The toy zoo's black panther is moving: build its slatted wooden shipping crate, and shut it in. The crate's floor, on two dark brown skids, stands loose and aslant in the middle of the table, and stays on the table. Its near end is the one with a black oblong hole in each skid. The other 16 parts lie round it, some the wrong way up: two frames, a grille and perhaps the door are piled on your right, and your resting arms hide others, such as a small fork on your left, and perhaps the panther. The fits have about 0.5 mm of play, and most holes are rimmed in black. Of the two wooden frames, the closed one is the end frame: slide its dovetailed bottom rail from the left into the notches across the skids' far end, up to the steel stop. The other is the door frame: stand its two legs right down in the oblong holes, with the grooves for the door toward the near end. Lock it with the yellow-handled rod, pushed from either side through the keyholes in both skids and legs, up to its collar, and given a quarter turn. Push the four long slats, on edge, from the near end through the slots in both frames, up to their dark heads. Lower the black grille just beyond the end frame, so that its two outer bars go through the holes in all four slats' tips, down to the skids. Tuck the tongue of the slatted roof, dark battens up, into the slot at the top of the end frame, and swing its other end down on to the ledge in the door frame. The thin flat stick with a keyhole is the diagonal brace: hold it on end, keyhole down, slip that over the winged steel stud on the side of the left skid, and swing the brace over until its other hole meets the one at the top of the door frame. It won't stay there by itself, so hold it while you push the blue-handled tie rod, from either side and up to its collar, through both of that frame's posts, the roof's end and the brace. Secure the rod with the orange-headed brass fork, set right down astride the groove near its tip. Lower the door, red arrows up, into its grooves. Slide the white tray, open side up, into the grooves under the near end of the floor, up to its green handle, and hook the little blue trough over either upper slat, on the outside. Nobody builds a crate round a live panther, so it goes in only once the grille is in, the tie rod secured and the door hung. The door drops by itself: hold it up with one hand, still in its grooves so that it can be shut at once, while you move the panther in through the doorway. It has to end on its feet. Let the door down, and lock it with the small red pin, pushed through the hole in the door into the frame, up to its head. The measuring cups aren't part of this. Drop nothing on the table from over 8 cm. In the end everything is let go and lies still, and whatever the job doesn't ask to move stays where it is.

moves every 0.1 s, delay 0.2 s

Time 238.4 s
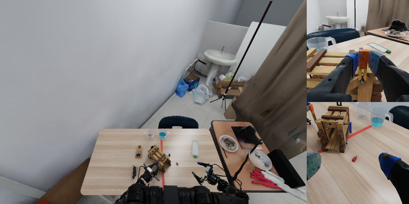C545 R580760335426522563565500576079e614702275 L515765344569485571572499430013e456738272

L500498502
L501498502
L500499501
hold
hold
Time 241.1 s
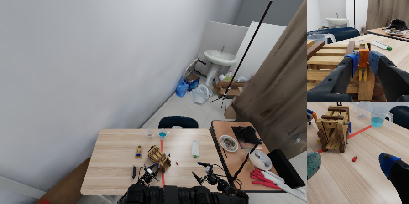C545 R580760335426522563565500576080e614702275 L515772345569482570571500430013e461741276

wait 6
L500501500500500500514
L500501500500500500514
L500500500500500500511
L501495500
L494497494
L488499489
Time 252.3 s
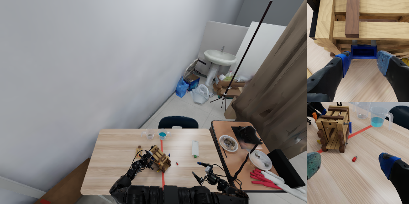C545 R580760335426522563565500576080e614702275 L500786360554565553571500429036e449732288

hold
L493488494
L486477487
L483469485
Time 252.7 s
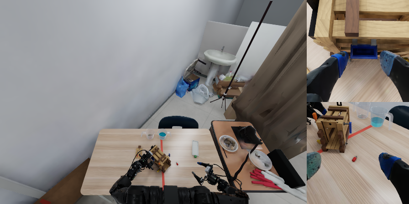C545 R580760335426522563565500576080e614702275 L500785359554566552570500428044e447731286

L485466486
L493477492
L497492497
L499500498
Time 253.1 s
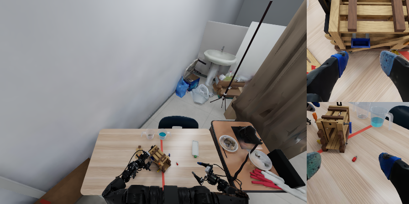C545 R580760335426522563565500576080e614702275 L494773355554565553569501428044e441725283

hold
hold
hold
hold
hold
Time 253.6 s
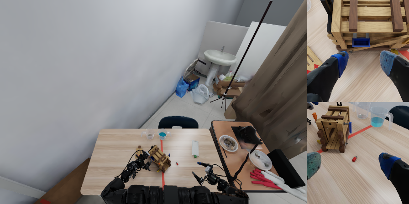C545 R580760335426522563565500576080e614702275 L495774354554565553569500428044e440724282

hold
L494497504500495500534
L487494507501490500534
L473509515501479500520
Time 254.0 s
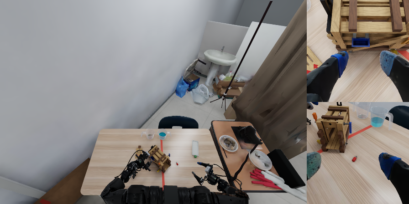C545 R580760335426522563565500576080e614702275 L494773355553565554572499430057e441725281

L463527520501471500500
L459540521500467500500
L458542521500467500500
L462540521500470500500
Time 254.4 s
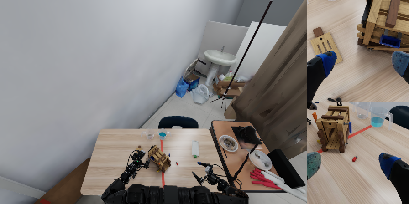C545 R580760335426522563565500576080e614702275 L481781362530564571592501461077e444729280

L465538522500473500500
L480529521501484500500
L490523517501493500500
L497512510
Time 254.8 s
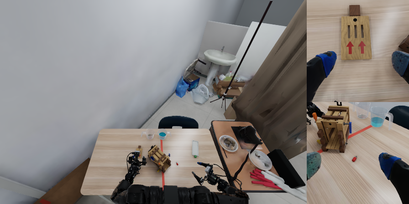C545 R580760335426522563565500576080e614702275 L468796369503564577600500496077e453736283

L500504504
L502499503
L503498503
L503499502
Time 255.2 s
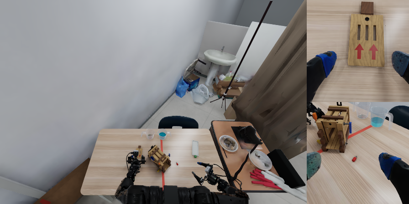C545 R580760335426522563565500576080e614702275 L466799371500564577600500500077e457738286

L503499502
L502499502
L501499501
hold
hold
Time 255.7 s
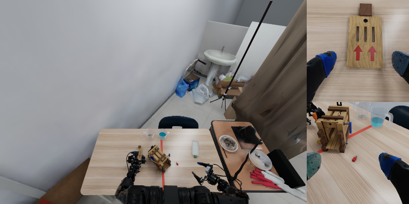C545 R580760335426522563565500576080e614702275 L466799372501564577600500499077e458738287

hold
L501505504
L502508506
L501509507500500501500
L499507505
L499504503
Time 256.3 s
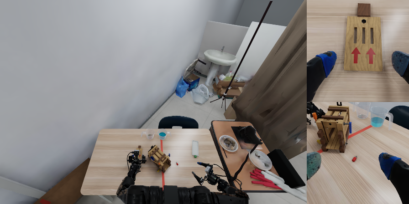C545 R580760335426522563565500576080e614702275 L467801374501563577600501498077e459739289

L499504503
L500505504
L500506504501500500500
L500506504
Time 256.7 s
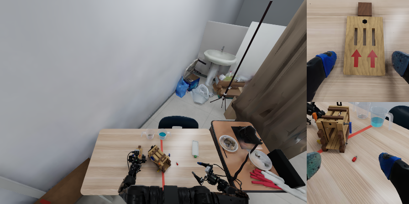C545 R580760335426522563565500576080e614702275 L467803375501563577600501498077e461739291

L499504502
hold
L499501500499500500460
L499501500499500500460
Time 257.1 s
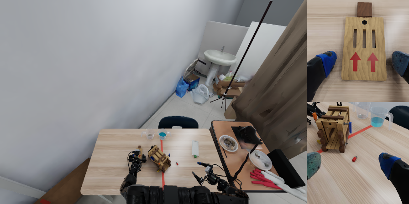C545 R580760335426522563565500576080e614702275 L467804376501562578600501498077e463739293

L500500500500500500460
L499500499500500500460
L500501499500500500460
L499501499499500500460
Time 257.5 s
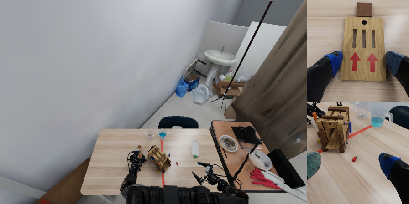C545 R580760335426522563565500576080e614702275 L467804376501562578600501498059e463739293

hold
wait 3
R489497502494503505462 L500487499
R477494504489506511462 L501474499500501500490
R462490503483508518476 L507456496509505506490
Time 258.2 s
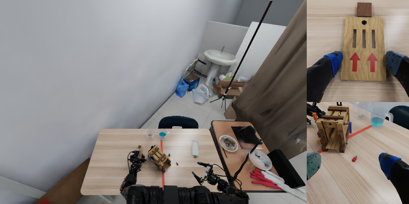C545 R579760336427522564567504574066e614702275 L468803376503564577600500496059e461739291

R455489504479511521495 L512446492516508511490
R450487503478511523500 L522444486520512515490
R449487503478511524500 L526445483521515517490
R448487504478512524500 L528448481522516517490
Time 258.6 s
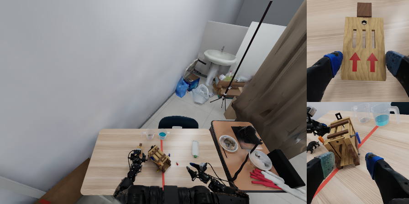C545 R564756339432521571572541556042e614703275 L472785373502551586598517488059e453736284

R447487504477512525500 L527449482523515518490
R447485506478511525500 L527459481522515518490
R449484508480512524500 L527467480522515518490e498498483
R457488513479515523500 L526479479521515518490e505503482
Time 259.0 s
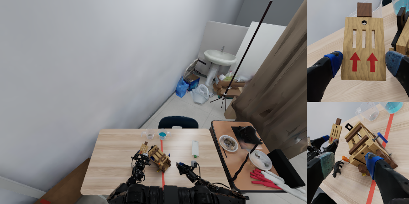C545 R542752341436523573559577527042e607714271 L482765366512523597585548478059e448732276

R456488517481514522500 L524485480521514517490
R468494521491507512500 L523491482522514518490
R477497521499501505500 L524499480521514518490
R491504513e475513502 L523504481519513517490e515510490
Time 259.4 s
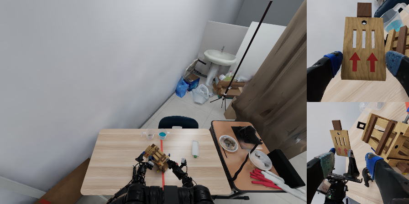C545 R525749347443526578537593497042e588735262 L492757358530498595563576482059e449733272

R495501504e477509492 L521503483518512516490e517511489
R502500502 L512502489513508511490
R502501501 L508501492509506508490
L504499496506503504490e507504495
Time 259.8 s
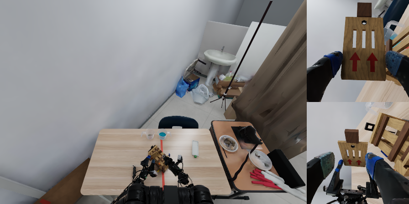C545 R523749350442526577538593497042e580740264 L501759351548485587542591492059e452736270

Re492502495 L502497499503501500490e507504495
Re492502495 L499498501
hold
hold
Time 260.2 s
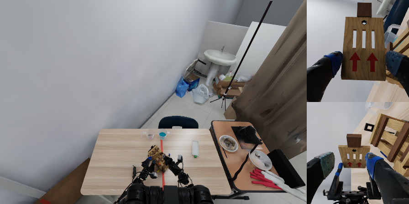C545 R523749351443526578538593497042e579740263 L502758351550482585539592496059e454737269

hold
hold
hold
hold
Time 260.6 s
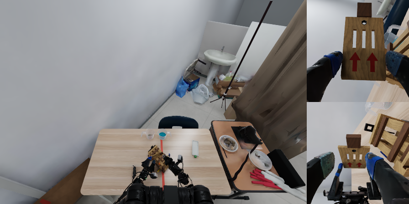C545 R523750351443526578538593497042e578740262 L502758351550482585539592497059e454737269

hold
hold
R497503507
R494505512
R493503514499500500500e480507508
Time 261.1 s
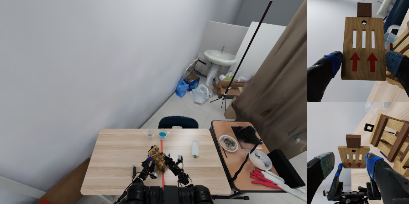C545 R523751351443527577538592496042e577741263 L502758351550482585539592497059e454737269

R492502510e478507505
R496501510
R497501509
R496499508
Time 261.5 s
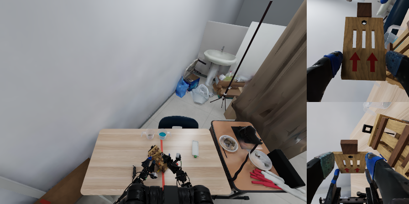C545 R520753355443528577538592495042e571743265 L502758351550482585539592497059e454737269

R495499507e489503505
R494500507e489503505
R497500507
R499499504501500500460
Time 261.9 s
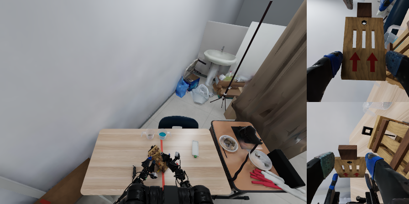C545 R518753357443528577538592495042e569743267 L502758351550482585539592497059e454737269

R499498502501500500460
R500498502501500500473
R500498502500500500477
R500498502500500500477
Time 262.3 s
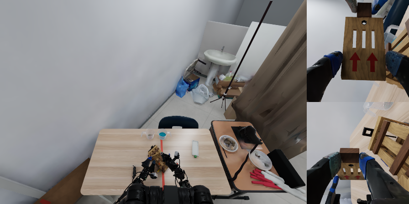C545 R518753358442527577538593495024e568744268 L502758351551483585539592496059e454737269

R500498501501500500477
hold
hold
hold
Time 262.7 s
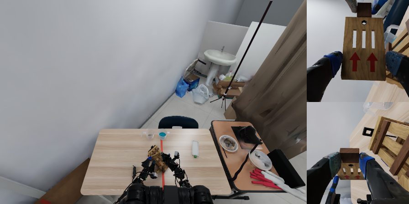C545 R518753358442528577538592495024e568744268 L502758351550482585539592496059e454737269

hold
L500500500500500501518
L500500500500500500518
L500500499500500500515
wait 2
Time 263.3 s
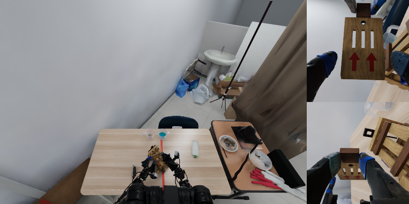C545 R518753359442527577538593496024e568744268 L502758351551482584538592496076e454737269

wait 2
L495502493
L492503487
L491504485
L494502492e506500485
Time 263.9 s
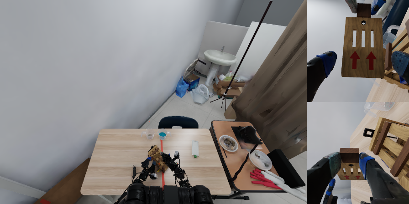C545 R518753359442527577538593496024e568744268 L501759348550482585539592496076e454736267

L494501494e508501486
L495501494
L495503493
L496501494
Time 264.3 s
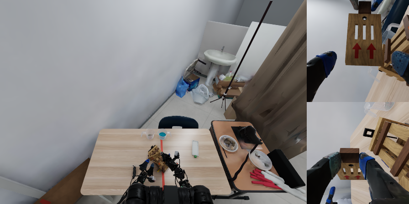C545 R518753359442527577538593496024e568744268 L498759345550482585539592497076e455736262

L496502494e511502487
L495502494e514502485
L495502495
L497502497
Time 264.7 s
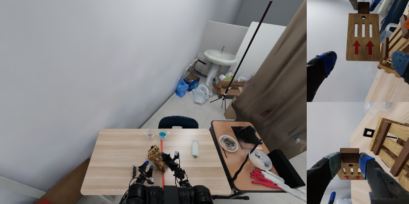C545 R518753359442527577538593496024e568744268 L497759342550481584539592497076e456735260

hold
hold
hold
R502495498504497494490 L493501497495502498500
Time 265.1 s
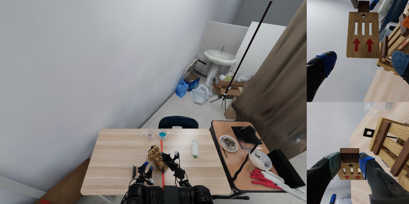C545 R518753359442527577538593496024e569744268 L497760341550482584539592497076e457735257

R504489496508494489490 L486502493491503495500
R507481494514490482490 L481501498484505490500e487488493
R508476493518487478490 L479500504477507486500e483486497
R508477492519486476490 L476495509476507485500
R508479491519486476490 L478495509476509485500
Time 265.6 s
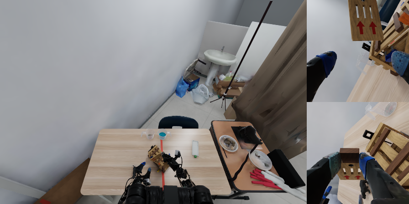C545 R521748357440528575558580516024e576742270 L490761341554494584551581473076e452731257

R508486490519485475490 L479496509475509485500
R508491491520485475490 L478496510475509485500
R508499491519486475490 L477495513476508485500
R508503491519486476490 L476497513476508485500
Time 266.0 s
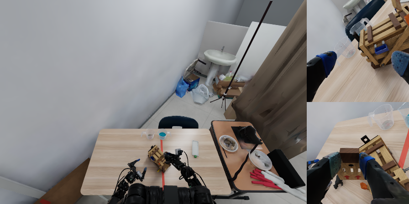C545 R525742354436531570574547547024e589737273 L482761344565511576562550440076e444725261

R507507492517487478490 L477497512477507486500
R506508494515489479490 L479497511478507488500
R499512500509493487490 L484499508484505491500
R493514506505496494490 L487500507489503494500e486480527
